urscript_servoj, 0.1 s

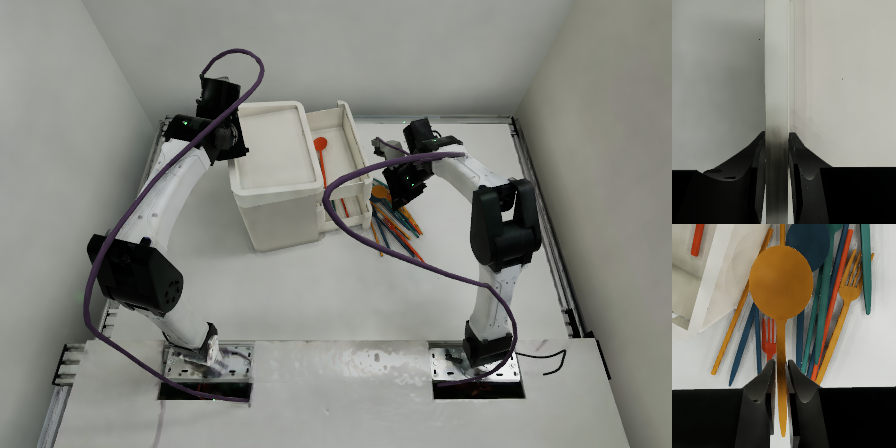R joints 16 114 88 -45 -19 -20, 390 -147 80, 18 38 -91, 65 -74 -18, 6. L joints -14 94 96 -50 -20 -20, 415 254 262, 69 18 -70, 25 -97 0, 15. Camera -175 12 950, 50 0 -87, 1 -100 0
servoj([0.2857, 1.9880, 1.5313, -0.7925, -0.3290, -0.3506]) # right
rq_move(238) # right
servoj([-0.2428, 1.6354, 1.6770, -0.8793, -0.3529, -0.3477]) # left
rq_move(212) # left

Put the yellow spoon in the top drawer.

servoj([0.2816, 1.9622, 1.5367, -0.8011, -0.3281, -0.3642]) # right
rq_move(255) # right
servoj([-0.2377, 1.6529, 1.6810, -0.8882, -0.3471, -0.3567]) # left
rq_move(255) # left
